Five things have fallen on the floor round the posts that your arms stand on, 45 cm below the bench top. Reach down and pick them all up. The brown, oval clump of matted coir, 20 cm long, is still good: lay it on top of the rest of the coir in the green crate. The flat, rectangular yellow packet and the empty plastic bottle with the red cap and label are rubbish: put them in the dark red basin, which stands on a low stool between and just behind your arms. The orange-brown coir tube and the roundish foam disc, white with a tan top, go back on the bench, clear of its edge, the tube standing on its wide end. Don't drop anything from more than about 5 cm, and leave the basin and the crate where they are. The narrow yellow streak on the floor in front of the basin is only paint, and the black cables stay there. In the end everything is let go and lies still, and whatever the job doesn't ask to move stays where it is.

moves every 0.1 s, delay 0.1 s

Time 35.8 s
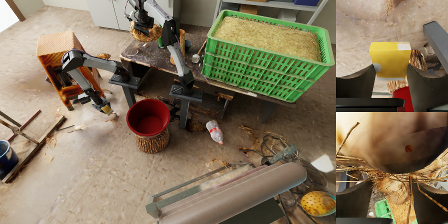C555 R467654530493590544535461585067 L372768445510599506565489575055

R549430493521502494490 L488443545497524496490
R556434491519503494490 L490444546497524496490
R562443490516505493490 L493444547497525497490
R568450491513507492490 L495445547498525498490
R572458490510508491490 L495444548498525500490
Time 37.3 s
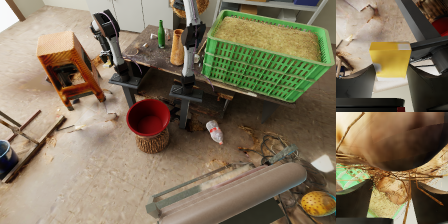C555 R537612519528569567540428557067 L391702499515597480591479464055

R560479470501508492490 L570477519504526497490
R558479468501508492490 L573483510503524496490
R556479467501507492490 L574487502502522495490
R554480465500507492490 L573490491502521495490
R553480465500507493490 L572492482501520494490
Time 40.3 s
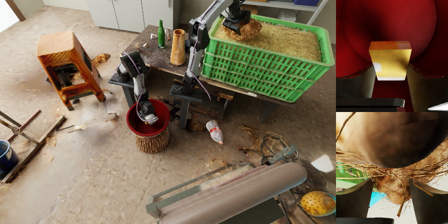C555 R606629483545586525565450557066 L456768415512597478417498444056

L501531500
L500520501
L500512501
L500507501
L501507500
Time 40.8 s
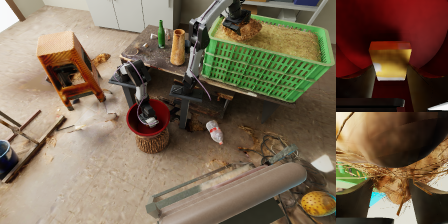C555 R606629482545586525565450557066 L456774415512597478417498444056

L501507500
L501507500
L499505501
L499503502
hold
hold
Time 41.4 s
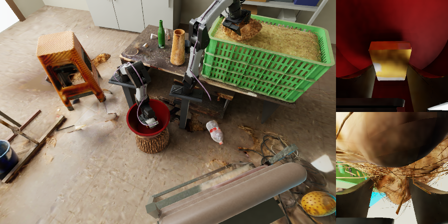C555 R606629482545586525565450557066 L456776415513597480417500445056

hold
hold
hold
R501501501499500500522 L500500500500499500521
R501501501500500500522 L500500500500500500521
R501501500500500500515 L500500500500500500516
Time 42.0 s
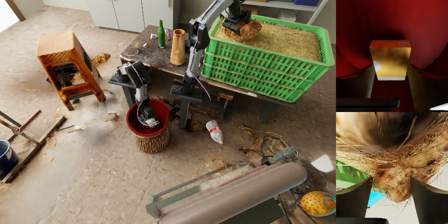C555 R606629483545586525565450557086 L456776415513597480417500444075

hold
hold
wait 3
R494489497501500498500 L500487500
R488479494503500497500 L500474500
R479460489507501491500 L501455500499499500511
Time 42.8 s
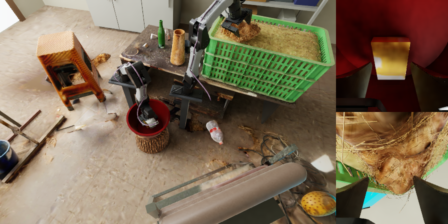C555 R605629482544587524566451557087 L455775417511598483417500444075

R474444486512501485500 L505440496497499498511
R470443471518510484500 L508436500495496498506
R469447460522518485500 L509438508495493498500
R478471454522527492500 L507443520496489500500
R490496450520533501500 L508445527496486501500
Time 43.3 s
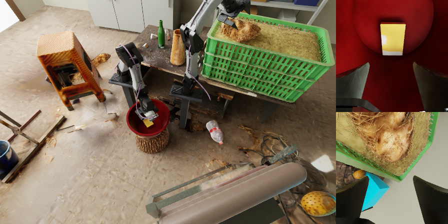C555 R594609470563569536559428536087 L457751419513597481420500440086

R501520453518536508500 L509450534495484501500
R506529457518537511500 L509455537494483501500
R504534458518537511500 L507464544493482502500
R503534459519537510500 L505470547493482503500
R502537460519536510500 L503480551494482504500
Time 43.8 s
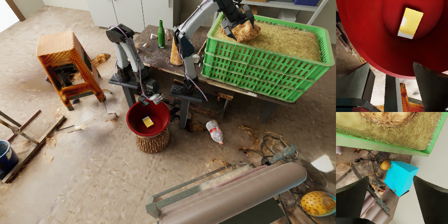C555 R597621450567572516574434488087 L462733436518597482440496420086

R502540462519536511500 L503488551494483503500
R502545465519535511500 L501500551495484504500
R503547466519535510500 L498508551495485504500
R503549467519535510500 L496520547496486505500
R503550468519535509500 L494530544496487506500
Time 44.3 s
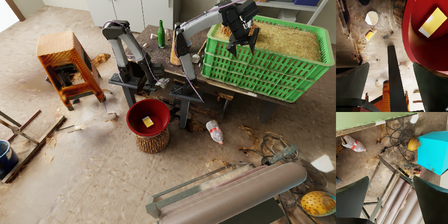C555 R599640431559580498564451441087 L467733459521597485469492405086

R505554469519535510500 L491540535497489507500
R506560470519535511500 L490543529497491507500
R507565471518535512500 L492545518497493507500
R506567473517536512500 L496545511498494506500
R505570475517537511500 L506546505499495503500
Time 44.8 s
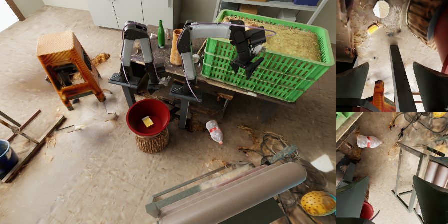C555 R602665416544589490534473410087 L466752472515598488486490402086

R505572476516537511500 L512546504500494501500
R503574478516537511500 L512549503501493501500
R503575480515537512500 L510551502502493501500
R501576482514537511500 L508553502502493499500
R501577484513537511500 L506554502502493497500
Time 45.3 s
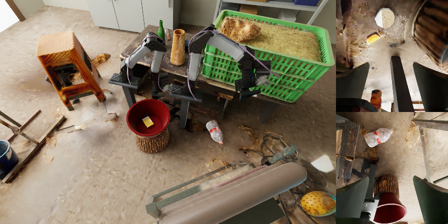C555 R604696405526596490491493401087 L473775473518598490493491401086

R499577485512536511500 L501552501502493495500
R499578486511536510500 L497550501502493494500
R497578488510535510500 L491542500501494493500
R496578490510535510500 L487537500501494493500
R496578491510533509500 L484529498502494493500
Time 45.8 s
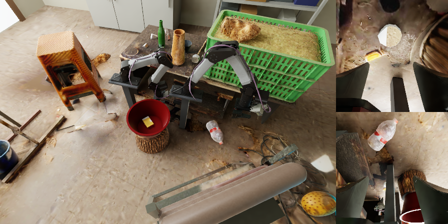C555 R604725398510599495453501412087 L475795474531595495499495400086

R500576489508532508500 L483526496502494492500
R506573488506530505500 L483521494502495492500
R509573488505529504500 L481519494502495494500
R507575491505526504500 L483515495502496495500
R505577492505524504500 L488512496502496495500
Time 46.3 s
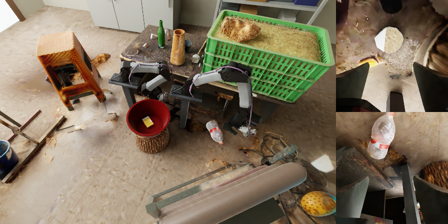C555 R601761394497600505422501438087 L470806472547588500503499400086

R504575494504520503500 L492506498502496498500
R505573495503517502500 L495502500501497500500
R506565497502512501500 L501499502
R506559498501508500500 L501499502
R505548499500505499500 L501499501
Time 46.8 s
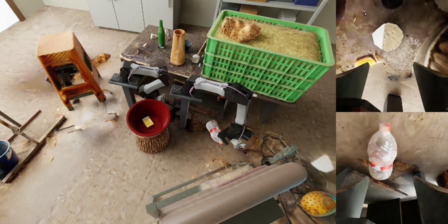C555 R601791393494599510412500453087 L468808471548587502505500400086

R504541499499503499500
R503525499
R503514499
R504506498
R505505497
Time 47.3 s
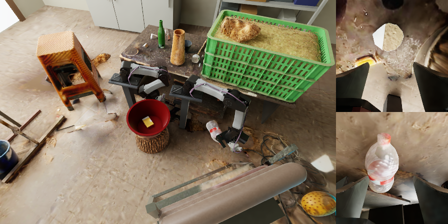C555 R601800393495599509411500455087 L468808471548587503506500400086

R504505498
R503505499
R501505500
R499504502
R499502501
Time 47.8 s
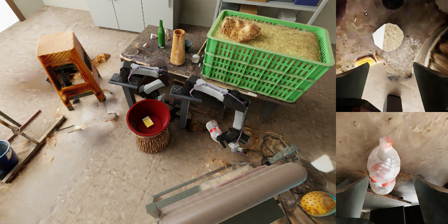C555 R602801392496600509410500456087 L468808471548587503506500400086

hold
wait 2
R503511500500498500500 L500502500500496500500
R506522500 L501505501500491499500
R506534502501496501500 L503511501500487499500
R504539506502494502500 L505517501500485499500
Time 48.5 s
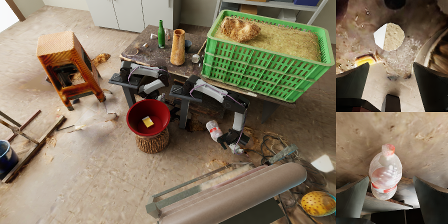C555 R604807390497600508410501456087 L469808471549587506512500401086

R502539508501494501500 L507524503500487500500
R503534509500494500500 L507528504500490501500
R501527510500495500500 L510529505500494500500
R501523510500496500500 L512529505500497500500
R498515513501497501500 L511528505
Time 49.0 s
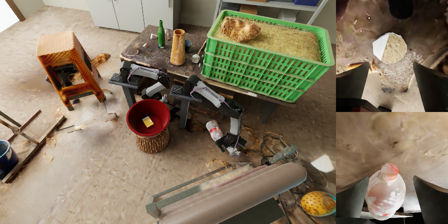C555 R604822393496600508411501453087 L475818472549587511523500403086

R497508517501497501500 L510528505
R497502518 L508524505
R495500520 L505521503
R493498519 L500514502
R498494515 L497510501
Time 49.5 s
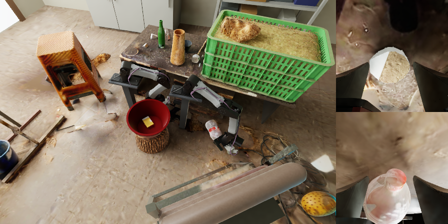C555 R600826399494599509413499451087 L481825474549586512525499403086

R504491510 L494507501
R508489508 L493507500
R512487503 L493507500500502502469
R516486498498499497500 L493507500500502502469
R518485494498499497500 L494505499500501501482
